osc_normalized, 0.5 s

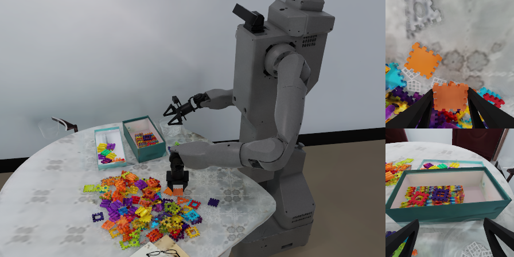R 449 -246 141, 93 -2 -37, -2 -100 0, 89. L 544 216 48, -2 -3 -100, -94 33 0, 47. Camera 942 1492 1309, -29 -77 -56, -94 35 0

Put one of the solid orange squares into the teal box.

[0.000, 0.000, 0.000, 0.000, 0.000, 0.000, -0.98, 0.010, -0.117, 0.108, 0.001, 0.001, 0.001, 0.20]
